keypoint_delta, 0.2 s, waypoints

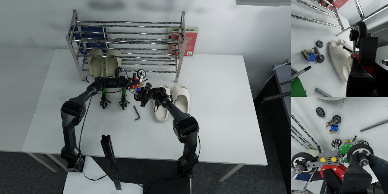R -49 1198 716, -48 79 38, -26 29 -92, 32. L -72 1169 794, 88 38 28, 47 -79 -40, 23. Camera 1351, -1 86 51, 100 1 0

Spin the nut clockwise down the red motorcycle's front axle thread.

R504490495503500504499502495 L496503502489518511510482493
